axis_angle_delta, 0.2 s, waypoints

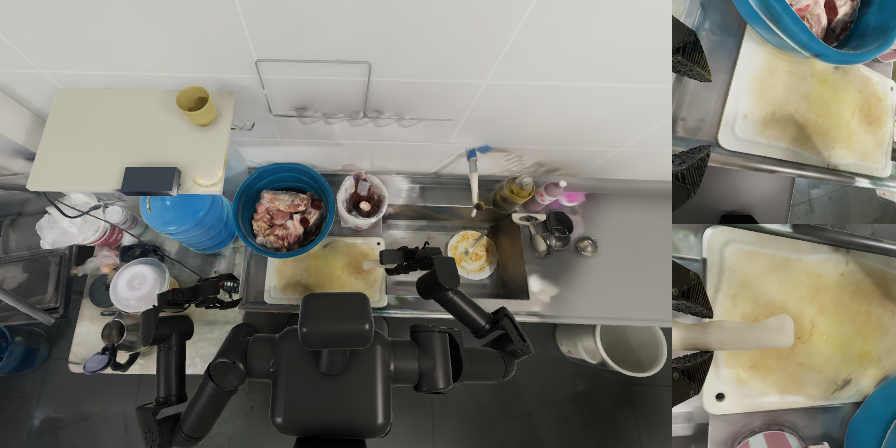R 302 -188 389, 6 36 -93, 100 4 8, 32. L 191 345 425, 20 -56 -81, -97 -25 -6, 59. Camera 71 -16 1626, 30 2 -96, 2 -100 -1

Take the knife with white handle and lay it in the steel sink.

right position: 0.8 -7.1 -1.5; rotation: -0.66 -0.15 -0.73 2.1; gripper: 0.0
left position: -3.1 6.1 -0.4; rotation: 0.58 -0.03 0.81 6.2; gripper: 6.0
